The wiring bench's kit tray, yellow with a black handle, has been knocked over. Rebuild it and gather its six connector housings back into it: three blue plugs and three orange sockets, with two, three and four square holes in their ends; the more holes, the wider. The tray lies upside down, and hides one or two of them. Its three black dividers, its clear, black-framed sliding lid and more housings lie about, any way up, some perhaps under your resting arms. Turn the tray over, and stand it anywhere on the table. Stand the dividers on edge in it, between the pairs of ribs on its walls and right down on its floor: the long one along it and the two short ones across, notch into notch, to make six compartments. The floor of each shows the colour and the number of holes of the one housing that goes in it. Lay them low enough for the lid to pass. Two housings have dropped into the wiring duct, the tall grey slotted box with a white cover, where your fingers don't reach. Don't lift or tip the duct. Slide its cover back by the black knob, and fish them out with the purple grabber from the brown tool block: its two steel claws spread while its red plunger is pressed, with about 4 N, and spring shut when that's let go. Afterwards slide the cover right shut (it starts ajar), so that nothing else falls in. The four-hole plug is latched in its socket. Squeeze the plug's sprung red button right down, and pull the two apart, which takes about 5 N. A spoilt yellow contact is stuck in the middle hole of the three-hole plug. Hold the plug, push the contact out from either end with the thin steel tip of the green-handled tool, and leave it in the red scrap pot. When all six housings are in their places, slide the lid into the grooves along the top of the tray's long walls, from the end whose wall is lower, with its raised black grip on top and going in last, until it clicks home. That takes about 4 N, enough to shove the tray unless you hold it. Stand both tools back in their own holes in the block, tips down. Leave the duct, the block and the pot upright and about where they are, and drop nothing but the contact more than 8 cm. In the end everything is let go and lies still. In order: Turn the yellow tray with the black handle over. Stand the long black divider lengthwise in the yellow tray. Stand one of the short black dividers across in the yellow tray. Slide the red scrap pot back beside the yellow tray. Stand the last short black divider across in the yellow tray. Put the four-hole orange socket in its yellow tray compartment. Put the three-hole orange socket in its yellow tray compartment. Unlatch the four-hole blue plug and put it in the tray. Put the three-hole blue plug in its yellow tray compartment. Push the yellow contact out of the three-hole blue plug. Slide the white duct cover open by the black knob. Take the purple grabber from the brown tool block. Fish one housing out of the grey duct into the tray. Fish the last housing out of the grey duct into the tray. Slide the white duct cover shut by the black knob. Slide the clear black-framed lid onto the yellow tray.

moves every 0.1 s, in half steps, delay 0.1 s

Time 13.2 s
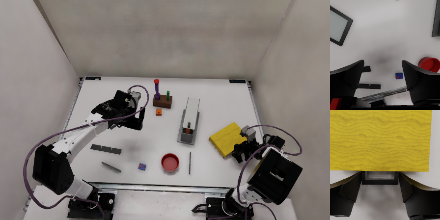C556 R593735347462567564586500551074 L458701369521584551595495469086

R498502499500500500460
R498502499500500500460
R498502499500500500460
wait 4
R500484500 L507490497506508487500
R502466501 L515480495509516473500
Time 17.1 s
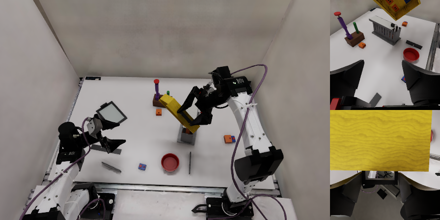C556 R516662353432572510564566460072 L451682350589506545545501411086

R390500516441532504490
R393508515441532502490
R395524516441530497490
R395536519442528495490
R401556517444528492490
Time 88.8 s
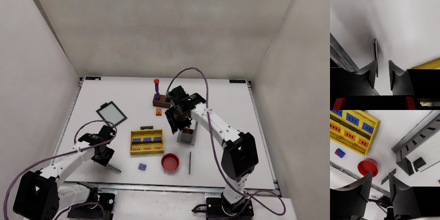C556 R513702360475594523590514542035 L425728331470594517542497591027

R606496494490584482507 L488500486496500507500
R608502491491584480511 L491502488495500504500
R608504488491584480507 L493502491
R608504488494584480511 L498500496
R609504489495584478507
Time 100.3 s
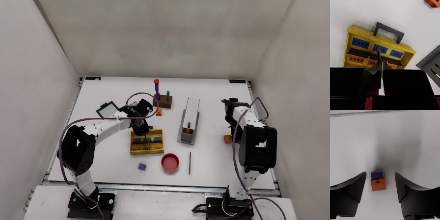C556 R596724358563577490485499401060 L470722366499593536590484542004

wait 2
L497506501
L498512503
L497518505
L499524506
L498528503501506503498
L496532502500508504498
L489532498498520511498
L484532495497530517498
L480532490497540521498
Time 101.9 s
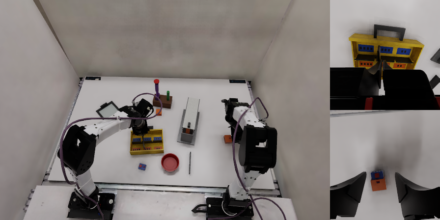C556 R596724358563577490485499401060 L468723366500593537599494514004

L486528492497520512498
L490528494497512510498
L490528494496506507498
L491528495497502505498
L491528495
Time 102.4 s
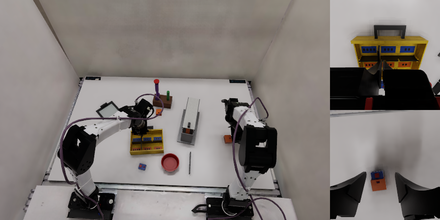C556 R596724358563577490485499401060 L467723366500593537600498504004

L492528493
L492526493
L495518497
L496510500
L496510500
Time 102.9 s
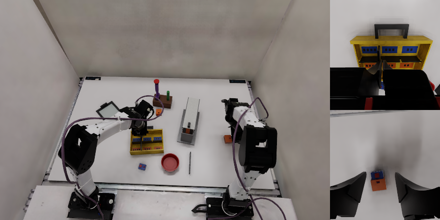C556 R596724358563577490485499401060 L467725366499593536600499504004

L497508498
L497508498
L497506498
L497506498
L497504498
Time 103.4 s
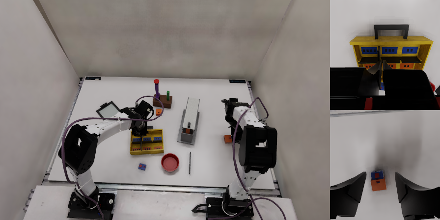C556 R596724358563577490485499401060 L467726366500593537600499503004

L498504496
L497502498
L498502496
L497502498
hold
L498502496
L499502497
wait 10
L501486498
L502472501
L503472502
L504472505
L515470514506502494498
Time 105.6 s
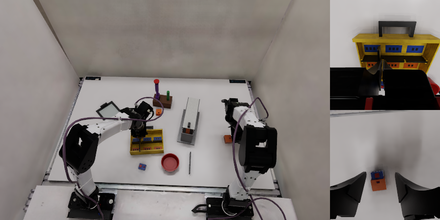C556 R596724358563577490485499401060 L464727364496594533600503504004

L518470520507502492498
L522470522510502492498
L522468522510502492498
L522470522511502490498
L517476518508502491498
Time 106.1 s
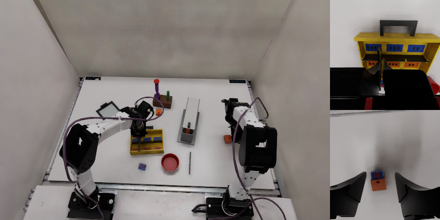C556 R596724358563577490485499401060 L464726364495594533600504504004

L511484509506502494498
L509488505503502495498
L509490505503502495498
L509490505503500495498
L507492504
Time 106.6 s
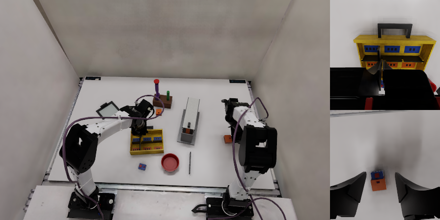C556 R596724358563577490485499401060 L465724366496594535600503504004

L505492503
L505492503
L503494502
L503494502
hold
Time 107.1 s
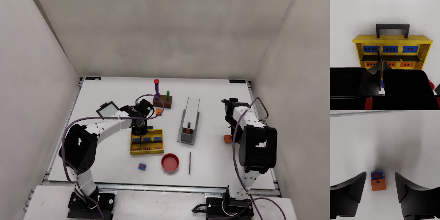C556 R596724358563577490485499401060 L466724366498593536600501504004

hold
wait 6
L502498501503488495498
L505494503506476490498
L510488503510462483498
L512484503512452479498
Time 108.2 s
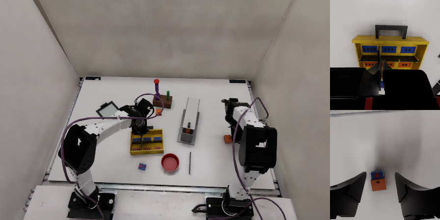C556 R596724358563577490485499401060 L467722367499593537600498508003

L511486502513450478498
L508494495512450479498
L502508492509458485498
L499518490508464491498
L495528492504476498498
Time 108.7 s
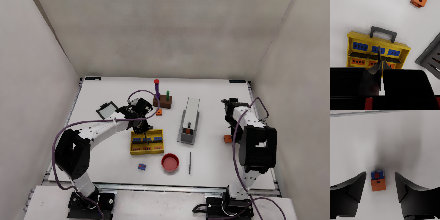C556 R596724358563577490485499401060 L471717368502589545593482532004

L491536492502484501498
L486538492500490504498
L485538491499494506498
L486534492498496508498
L486530492498496508498
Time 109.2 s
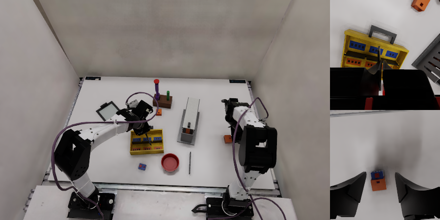C556 R596724358563577490485499401060 L471719368502588547590478538004

L487530490498496508498
L486530489498496508498
L486530489498496508498
L486530489498496508498
L487526490496498507498
L491516495
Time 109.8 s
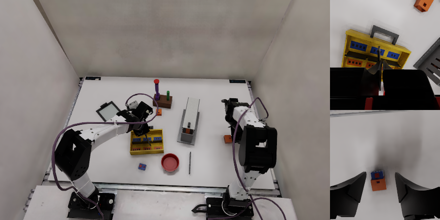C556 R596724358563577490485499401060 L470721367500589546590480538004

L497510498
L497510498
L497508498
L498506499
L500506500
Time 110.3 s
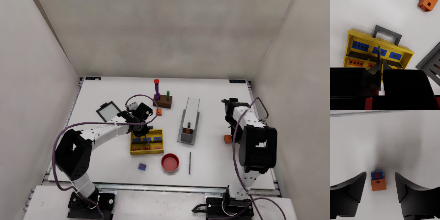C556 R596724358563577490485499401060 L470722367499589546590481539004

L500504500
hold
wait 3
L502504501
L501508503
L501516503
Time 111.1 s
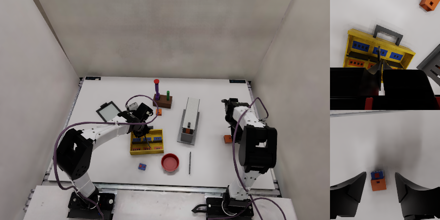C556 R596724358563577490485499401060 L470723367498589546590481539004

L498520503
L496522500499502502498
L494520499498506503498
L492514498498518511498
L488510497498530515498
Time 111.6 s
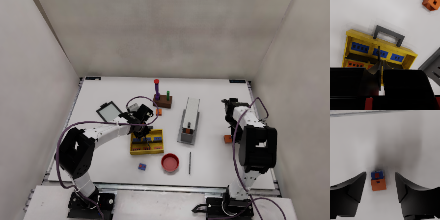C556 R596724358563577490485499401060 L470725367498589546590482539004

L485508493498542522498
L483506494499548525498
L485506493497546524498
L484506495498542522498
L486504496499534518498
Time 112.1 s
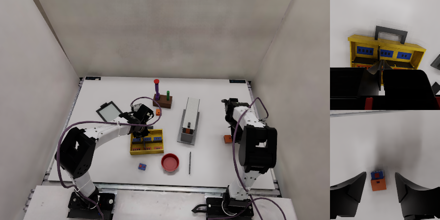C556 R596724358563577490485499401060 L468726366498589545598492519004

L488504497498530515498
L490504497498522511498
L493504496498516508498
L495504497499510506498
L495504497498506503498
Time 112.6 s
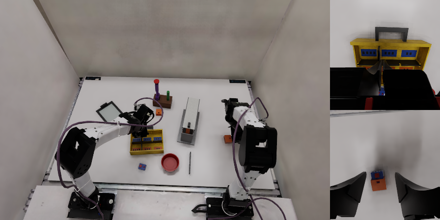C556 R596724358563577490485499401060 L467726366499589546600498507004

L495504497498504503498
L495504497
L496504495
L498504496
L498504496
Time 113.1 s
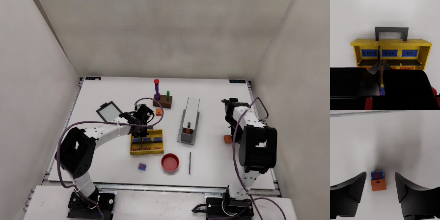C556 R596724358563577490485499401060 L466726366499589546600499505004

L498504496
L498504496
L498502496
L498502496
hold
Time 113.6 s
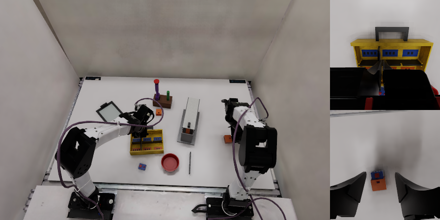C556 R596724358563577490485499401060 L466726366498589545600500504004

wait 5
L499504497
L499506497497502501498
L499508497
L500510500
L501510498497502501498
L501510498
L503508499
